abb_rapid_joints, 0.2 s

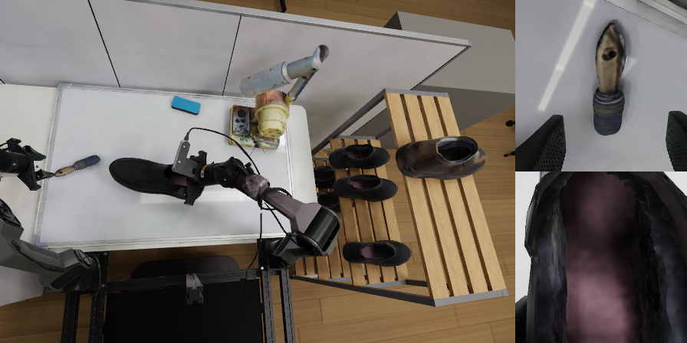R joints 47 90 -63 22 38 -41, 235 12 200, 15 52 -84, 96 -28 0, 75. L joints 35 105 -64 -26 58 -68, 310 424 105, 18 -33 -92, 89 45 1, 55. Camera 2 7 1057, 27 -25 -93, -9 -97 24
T_ROB_R: MoveAbsJ [47.4,90.1,-62.8,21.5,38.3,-41.4], vmax, fine, tool0;
T_ROB_R: g_MoveTo 75.4;
T_ROB_L: MoveAbsJ [35.4,104.6,-63.7,-25.6,58.1,-67.6], vmax, fine, tool0;
T_ROB_L: g_MoveTo 55.3;

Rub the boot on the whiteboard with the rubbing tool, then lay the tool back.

T_ROB_R: MoveAbsJ [40.3,77.7,-57.0,18.1,44.6,-34.3], vmax, fine, tool0;
T_ROB_R: g_MoveTo 34.7;
T_ROB_L: g_MoveTo 55.5;
